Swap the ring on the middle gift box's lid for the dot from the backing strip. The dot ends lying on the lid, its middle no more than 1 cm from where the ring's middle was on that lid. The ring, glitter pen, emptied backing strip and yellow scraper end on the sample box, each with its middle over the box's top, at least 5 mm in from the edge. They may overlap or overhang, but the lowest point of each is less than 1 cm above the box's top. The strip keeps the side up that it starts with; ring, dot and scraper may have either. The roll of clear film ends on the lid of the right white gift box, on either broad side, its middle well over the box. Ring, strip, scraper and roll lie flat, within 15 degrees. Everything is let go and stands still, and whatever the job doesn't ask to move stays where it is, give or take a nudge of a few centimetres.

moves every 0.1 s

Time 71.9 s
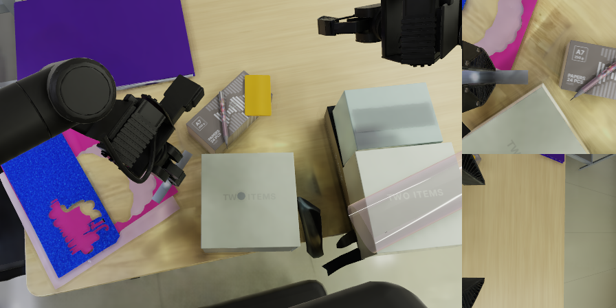C571 R556661375487575565598499521108e620591276 L470690305508600504585495448018e411595261

L509486536502488498500
L508486535501488498500
L508485536501488498500
L509485536502488499500
L509489536502486498500e518503509
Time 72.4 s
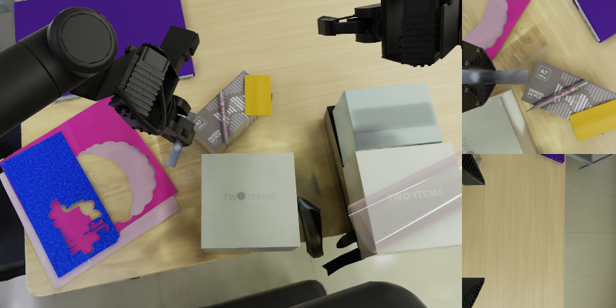C571 R556661375487575565598499521108e620591276 L474683322510599508594493467018e419592267

L511493536502485498500e519507509
L508498525501488498500
L510511519501490498500
L509524519501488498500
L510524514500491498500
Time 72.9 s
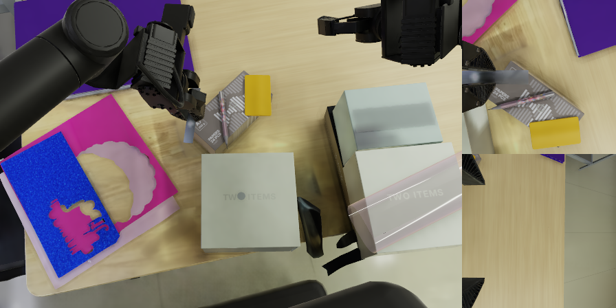C571 R556661375487575565598499521108e620591276 L479687334512599512599490488018e426597269

L506525507500493499500
L504526504500494499500
L504527499499496499500
L504521500500496500500
L503515500500497500500
